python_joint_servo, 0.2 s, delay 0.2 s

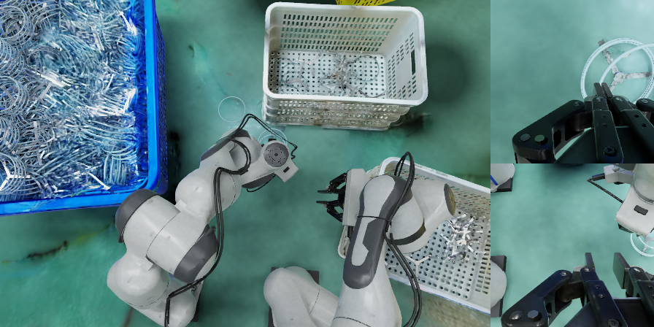R joints -26 -37 -9 -153 29 94 53, 290 -243 313, 6 64 -76, 100 -8 1, 27. L joints -26 19 -7 -134 27 161 30, 460 -97 61, 21 1 -98, 98 1 21, 3. Camera 162 -52 1317, 21 4 -98, 7 -100 -2
right.servo_j([-0.449, -0.637, -0.162, -2.662, 0.505, 1.647, 0.918])
right.gripper.move(0.027)
left.servo_j([-0.456, 0.330, -0.126, -2.344, 0.470, 2.802, 0.525])
left.gripper.move(0.003)

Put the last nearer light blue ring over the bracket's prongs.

right.gripper.move(0.026)
left.servo_j([-0.350, 0.398, -0.232, -2.275, 0.303, 2.713, 0.703])
left.gripper.move(0.000)
